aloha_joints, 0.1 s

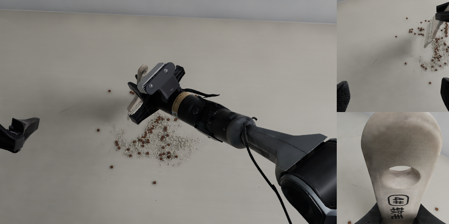R joints 39 115 -63 -31 -28 22, 389 83 171, 56 76 -34, 81 -59 1, 19. L joints 20 56 -54 -28 66 46, 236 286 304, 62 -24 -74, -37 -93 0, 98. Camera -9 -11 835, 44 2 -90, 5 -100 0
[0.349, 0.975, -0.947, -0.489, 1.152, 0.801, 0.99, 0.681, 1.999, -1.107, -0.533, -0.493, 0.384, 0.19]

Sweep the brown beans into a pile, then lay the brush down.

[0.349, 0.975, -0.947, -0.489, 1.152, 0.801, 0.99, 0.662, 2.109, -1.283, -0.581, -0.412, 0.462, 0.00]
